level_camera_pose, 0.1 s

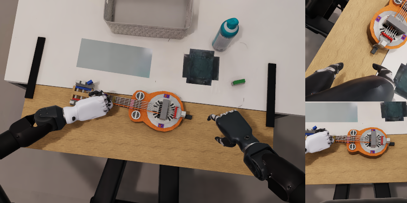R 203 887 87, -35 93 -5, -38 -9 92, 57, tips -17 84 170, -16 161 178, -33 104 137, -39 104 115, -53 104 115. L -180 956 208, 10 85 52, 98 0 -19, 27, tips 42 108 147, 41 162 145, 50 116 106, 63 116 91, 86 113 82. Camera 1038, 0 98 20, 100 0 0
R551722272465593495462491592057t500500500i500500500m500500500r500500500l500500500 L455739302510585552598500481027t500500500i500500500m500500500r500500500l500500500

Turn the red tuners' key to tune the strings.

R551722272465593495462491592060t500501500i500499500 L455738302510585552598500480031i500499500
